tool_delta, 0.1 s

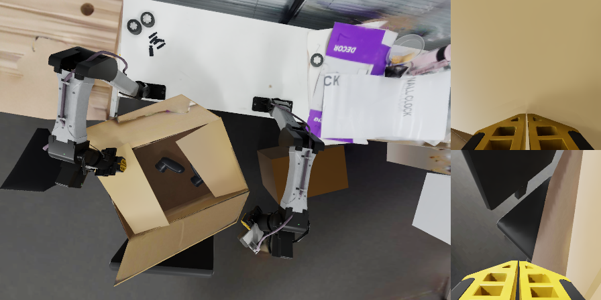R 115 683 -381, -59 72 -36, -58 -7 81, 0. L -366 757 -172, 27 87 -42, 5 42 90, 0. Camera 942, 6 99 -14, 100 -6 0

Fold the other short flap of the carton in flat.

R511500490501504502500 L505510505498505498500
